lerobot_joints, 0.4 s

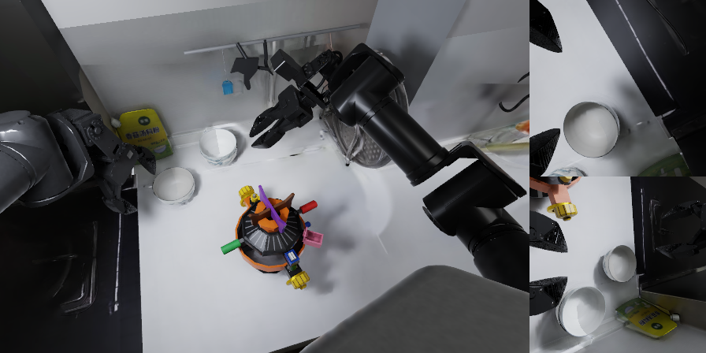R joints -73 -16 46 -54 -6 30 79, 633 -24 200, 7 71 -70, 100 -9 1, 31. L joints -117 37 -138 -67 -147 15 62, 574 262 154, 5 -14 -99, 85 -51 12, 92. Camera 143 81 766, 54 -15 -83, -26 -97 0
{"right_j1.pos": -73.2, "right_j2.pos": -16.3, "right_j3.pos": 46.0, "right_j4.pos": -54.1, "right_j5.pos": -5.6, "right_j6.pos": 29.8, "right_j7.pos": 78.9, "right_grip.pos": 34, "left_j1.pos": -117.5, "left_j2.pos": 36.7, "left_j3.pos": -137.9, "left_j4.pos": -67.1, "left_j5.pos": -147.3, "left_j6.pos": 14.7, "left_j7.pos": 62.3, "left_grip.pos": 100}

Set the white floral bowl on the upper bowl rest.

{"right_j1.pos": -73.2, "right_j2.pos": -16.3, "right_j3.pos": 46.0, "right_j4.pos": -54.1, "right_j5.pos": -5.6, "right_j6.pos": 29.8, "right_j7.pos": 78.9, "right_grip.pos": 34, "left_j1.pos": -111.1, "left_j2.pos": 26.5, "left_j3.pos": -139.4, "left_j4.pos": -58.3, "left_j5.pos": -146.9, "left_j6.pos": 11.1, "left_j7.pos": 60.9, "left_grip.pos": 100}
